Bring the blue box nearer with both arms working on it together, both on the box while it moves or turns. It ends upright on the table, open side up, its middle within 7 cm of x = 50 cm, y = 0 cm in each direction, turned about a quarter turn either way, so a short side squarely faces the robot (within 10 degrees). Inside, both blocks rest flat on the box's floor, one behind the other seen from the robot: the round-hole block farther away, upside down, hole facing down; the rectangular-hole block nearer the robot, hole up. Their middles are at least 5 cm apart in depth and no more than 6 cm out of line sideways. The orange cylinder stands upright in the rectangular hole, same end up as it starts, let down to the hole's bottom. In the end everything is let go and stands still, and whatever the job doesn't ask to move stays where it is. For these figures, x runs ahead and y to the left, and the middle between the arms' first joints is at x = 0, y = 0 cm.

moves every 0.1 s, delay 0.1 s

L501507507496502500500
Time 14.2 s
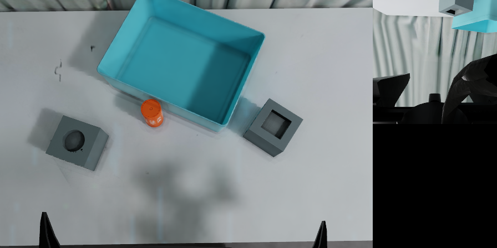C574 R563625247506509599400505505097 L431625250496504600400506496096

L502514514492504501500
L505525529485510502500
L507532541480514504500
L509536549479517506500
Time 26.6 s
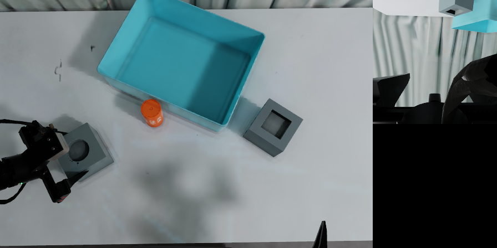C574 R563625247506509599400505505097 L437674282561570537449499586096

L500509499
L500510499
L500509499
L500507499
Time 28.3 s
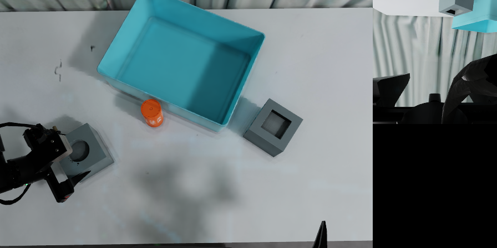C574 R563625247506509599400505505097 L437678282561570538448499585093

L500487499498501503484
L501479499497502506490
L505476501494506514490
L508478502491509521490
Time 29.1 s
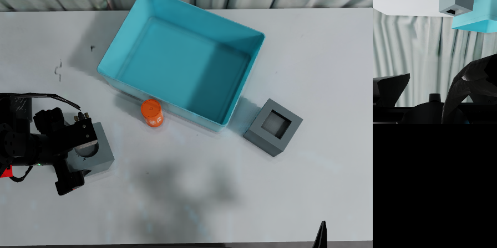C574 R563625247506509599400505505097 L442669283522597510467498594093

L502494496490511538490
L500494496492511539490
L499495496494511539490
L498496497496511539490
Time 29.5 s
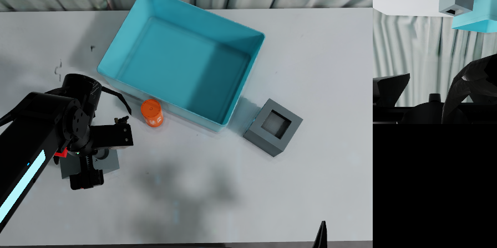C574 R563625247506509599400505505097 L445668282477597497484499599093

L498502498498511539490
L497506499500511539490
L495511500501508530490
L494511501502506523490
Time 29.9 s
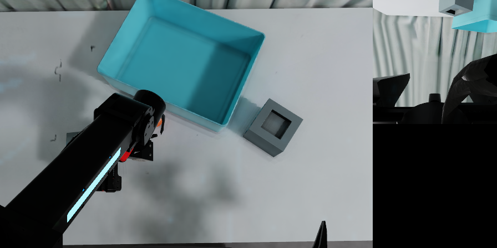C574 R563625247506509599400505505097 L448674280439579499499501600093

L494507503503503513490
L492504504503502508490
L494502504502500504490
L496502503
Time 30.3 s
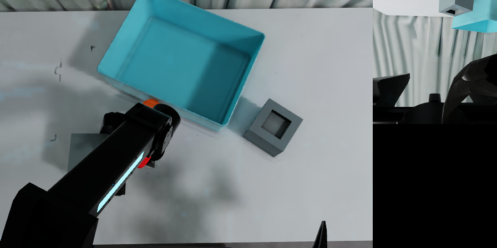C574 R563625247506509599400505505097 L447677281431572501502500600093

L497501503
L497501503
L497501503
L497501502
L497501502
L498501502
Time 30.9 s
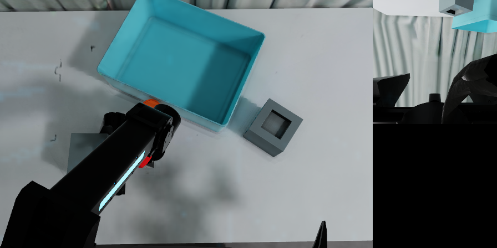C574 R563625247506509599400505505097 L447677281430572501502500600093

L499501502
hold
hold
hold
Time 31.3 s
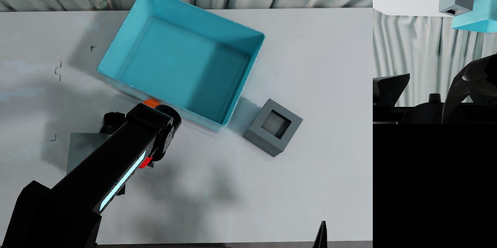C574 R563625247506509599400505505097 L446677281430571502502500600093

L500501501501500499514
L500501501501500499505
L500493500500500495500
L500483499498501492500
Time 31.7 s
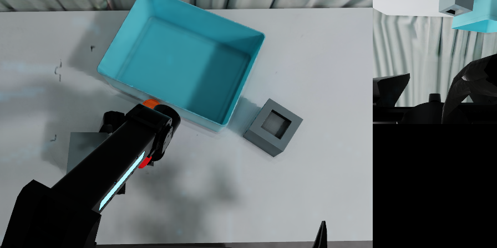C574 R563625247506509599400505505097 L446677281431572503501497600096

L502469499498500484500
L504460498497500478500
L515464499498493475500
L523474499498487475500
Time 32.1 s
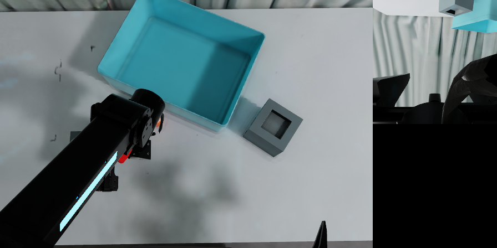C574 R563625247506509599400505505097 L447664283450587502495495600096

L536489498499478476476
L544496497500471476476
L545501501502467477486
L543501505504466478500
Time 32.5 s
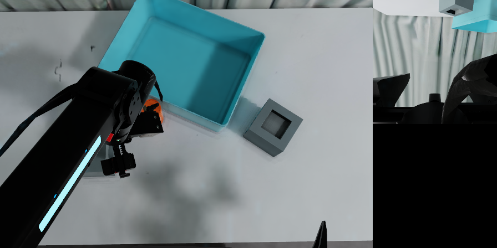C574 R563625247506509599400505505097 L460662286478597494462496592073

L537499516508465479500
L533499527511465480500
L528500534513465482500
L526500537514466483500
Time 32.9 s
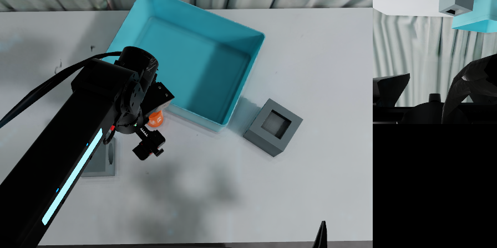C574 R563625247506509599400505505097 L471663295501600504425498566072

L520501531512473487500
L518502524510480490500
L511502512505489495500
L508501505503496497500
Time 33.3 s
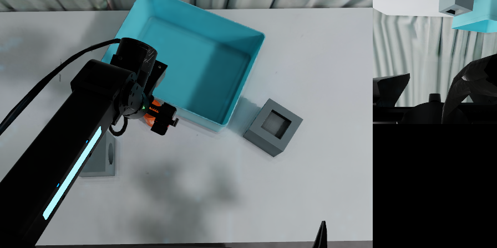C574 R563625247506509599400505505097 L476664305508598519409500542072

L504499500
L503498500
L503496501
L503495501
